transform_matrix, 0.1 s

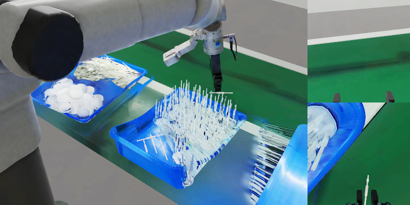R 600 -211 30, 15 -13 -98, 78 63 4, 13. L 561 223 105, 94 -14 -32, -15 -99 -1, 70. Camera -206 -564 634, 63 47 -62, 60 -80 1
right matrix: -0.609 0.778 0.155 0.600 0.767 0.627 -0.133 -0.211 -0.200 0.038 -0.979 0.030; gripper: 0.013
left matrix: 0.311 -0.146 0.939 0.561 -0.053 -0.989 -0.136 0.223 0.949 -0.007 -0.316 0.105; gripper: 0.070

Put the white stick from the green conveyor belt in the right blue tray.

right matrix: -0.612 0.775 0.157 0.599 0.765 0.630 -0.130 -0.208 -0.200 0.041 -0.979 0.030; gripper: 0.014
